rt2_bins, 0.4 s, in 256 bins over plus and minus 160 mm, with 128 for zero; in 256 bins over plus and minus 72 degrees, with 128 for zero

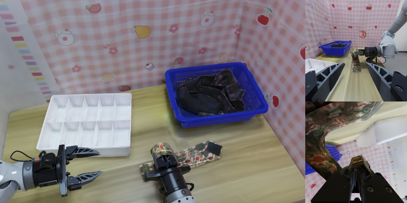R 447 -75 108, 100 5 -4, -4 95 32, 4. L 426 123 152, -1 -99 -16, -100 1 0, 55. Camera 96 47 800, 61 -17 -78, -27 -96 0

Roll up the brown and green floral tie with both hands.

0 128 128 128 79 126 127 255 128 128 128 128 128 128 72
